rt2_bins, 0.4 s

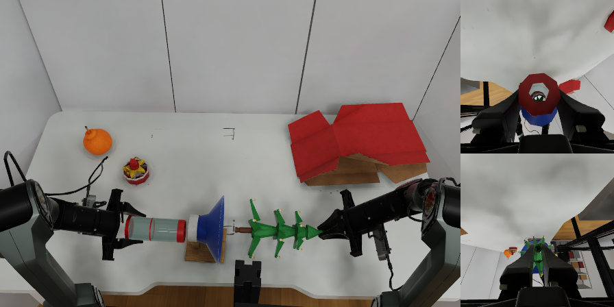R 221 -209 97, -1 71 -70, -100 1 3, 13. L 229 244 83, 24 -66 -71, 94 -4 35, 56. Camera -235 9 980, 62 1 -79, 2 -100 0

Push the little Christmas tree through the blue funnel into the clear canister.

0 128 128 128 128 128 128 255 128 128 128 127 128 127 217
